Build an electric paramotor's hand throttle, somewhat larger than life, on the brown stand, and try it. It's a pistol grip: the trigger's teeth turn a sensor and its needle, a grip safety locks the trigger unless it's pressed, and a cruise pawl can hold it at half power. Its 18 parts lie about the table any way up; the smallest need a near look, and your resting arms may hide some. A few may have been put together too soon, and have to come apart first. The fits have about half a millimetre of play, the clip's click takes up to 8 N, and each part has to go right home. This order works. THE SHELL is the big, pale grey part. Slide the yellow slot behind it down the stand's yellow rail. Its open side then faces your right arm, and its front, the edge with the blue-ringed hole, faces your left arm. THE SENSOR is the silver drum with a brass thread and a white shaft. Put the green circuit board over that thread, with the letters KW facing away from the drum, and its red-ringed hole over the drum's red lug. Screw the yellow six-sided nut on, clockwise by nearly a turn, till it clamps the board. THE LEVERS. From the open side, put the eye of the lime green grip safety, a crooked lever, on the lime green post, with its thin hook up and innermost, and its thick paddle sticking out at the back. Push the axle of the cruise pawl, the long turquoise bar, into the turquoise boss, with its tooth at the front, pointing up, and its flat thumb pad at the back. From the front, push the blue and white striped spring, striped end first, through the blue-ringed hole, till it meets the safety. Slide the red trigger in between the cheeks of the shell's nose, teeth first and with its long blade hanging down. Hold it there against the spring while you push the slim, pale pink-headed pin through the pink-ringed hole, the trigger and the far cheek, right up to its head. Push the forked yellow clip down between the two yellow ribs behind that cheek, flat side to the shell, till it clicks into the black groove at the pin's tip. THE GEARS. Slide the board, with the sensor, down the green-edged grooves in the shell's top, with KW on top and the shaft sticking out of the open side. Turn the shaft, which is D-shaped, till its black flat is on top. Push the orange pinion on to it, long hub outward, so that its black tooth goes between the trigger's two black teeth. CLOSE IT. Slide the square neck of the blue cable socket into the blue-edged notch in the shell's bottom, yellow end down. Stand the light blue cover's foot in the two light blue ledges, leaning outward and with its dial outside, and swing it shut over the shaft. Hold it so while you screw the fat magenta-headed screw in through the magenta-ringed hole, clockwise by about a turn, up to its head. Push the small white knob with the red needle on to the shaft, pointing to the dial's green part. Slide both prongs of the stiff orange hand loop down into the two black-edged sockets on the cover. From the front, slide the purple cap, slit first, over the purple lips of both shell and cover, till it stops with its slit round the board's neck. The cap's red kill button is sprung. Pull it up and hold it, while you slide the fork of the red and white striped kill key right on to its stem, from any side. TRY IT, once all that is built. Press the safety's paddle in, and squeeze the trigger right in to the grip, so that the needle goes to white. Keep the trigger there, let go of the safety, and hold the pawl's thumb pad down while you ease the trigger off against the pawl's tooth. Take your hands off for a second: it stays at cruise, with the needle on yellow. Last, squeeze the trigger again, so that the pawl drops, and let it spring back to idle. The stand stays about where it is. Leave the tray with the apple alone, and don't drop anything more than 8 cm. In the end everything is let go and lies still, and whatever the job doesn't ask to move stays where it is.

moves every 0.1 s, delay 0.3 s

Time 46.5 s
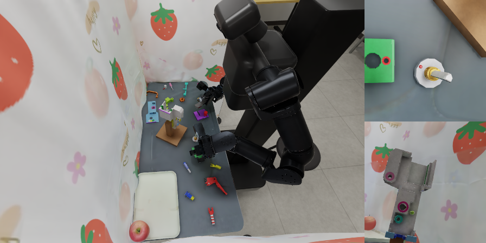C556 R525703422433474430469595494049e606649489 L527731355489595530595501531077e608654312

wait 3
L500506502
L500511503
L500509503
L499508503
L498507503
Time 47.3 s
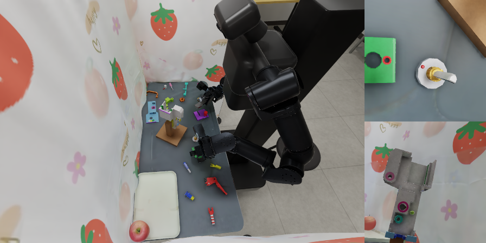C556 R525703422433474430469595494049e606649489 L527733355489595530595500532077e608655313

L499507503
L499506503
L499506503
L499506503
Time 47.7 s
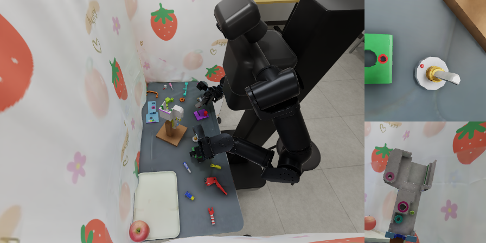C556 R525703422433474430469595494049e606649489 L527736356490595530595500532077e607656314

L499506502
L499503502
hold
hold
